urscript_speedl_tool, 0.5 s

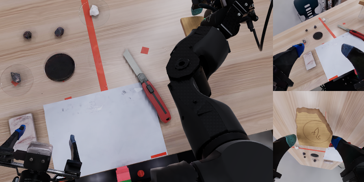R 163 805 366, -18 98 10, 24 14 -96, 89. L -188 721 97, 7 41 91, 96 22 -17, 94. Camera 912, 0 97 25, 100 0 0

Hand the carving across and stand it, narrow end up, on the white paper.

speedl(in_tool([-0.002, -0.004, -0.021, 0.00, 0.00, 0.00]), a=5) # right
rq_move(122) # right
speedl(in_tool([0.000, 0.000, 0.000, 0.00, 0.00, 0.00]), a=5) # left
rq_move(0) # left
